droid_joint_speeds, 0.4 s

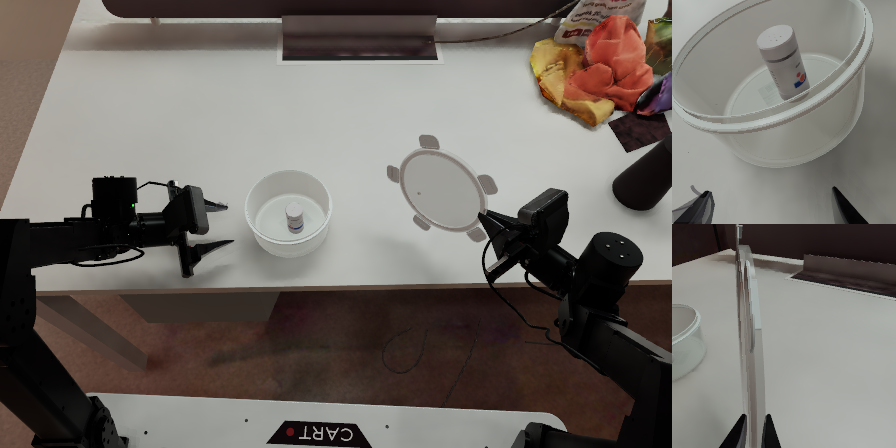R joints -14 79 24 40 -54 -7, 352 -257 153, 75 63 -18, 62 -77 -11, 9. L joints 4 104 46 4 58 66, 372 186 56, 36 -82 -44, -93 -28 -25, 61. Camera -35 -19 793, 50 0 -87, 4 -100 2

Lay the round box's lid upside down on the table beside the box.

[0.01, 0.00, -0.01, 0.01, 0.02, -2.04, 1.00, 0.00, 0.00, 0.00, 0.00, 0.00, 0.00, 0.31]
